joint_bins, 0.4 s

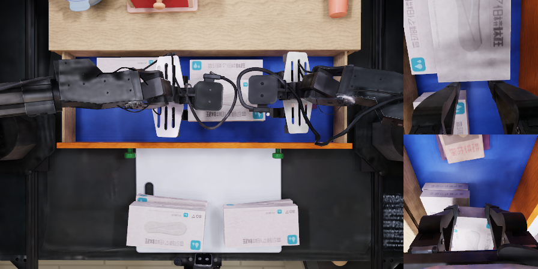R joints -16 -12 40 6 41 -20, 78 -143 99, 1 34 -94, -100 -1 -1, 34. L joints 11 8 18 -3 46 13, 70 44 96, 1 -33 -95, -100 1 -1, 35. Camera 1 -3 755, -1 1 -100, 0 -100 -1

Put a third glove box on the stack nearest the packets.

122 130 125 131 129 124 146 132 130 124 126 130 131 146
